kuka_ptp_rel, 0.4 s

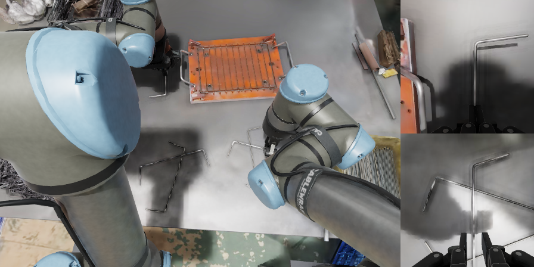R joints -50 -90 -136 -43 90 140, 373 -142 37, 0 0 -100, -98 19 0, 22. L joints -85 -117 -103 -49 86 -183, 612 188 28, 2 -5 -100, -15 99 -5, 3. Camera 78 4 750, 40 6 -91, 8 -100 -3

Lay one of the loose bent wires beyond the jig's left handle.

R: PTP_REL {A1 -0.13, A2 -2.45, A3 -0.92, A4 3.40, A5 0.06, A6 -0.14}
R: GRIP(16.4)
L: PTP_REL {A1 0.00, A2 -0.54, A3 -0.21, A4 0.76, A5 0.00, A6 0.00}
L: GRIP(0.2)
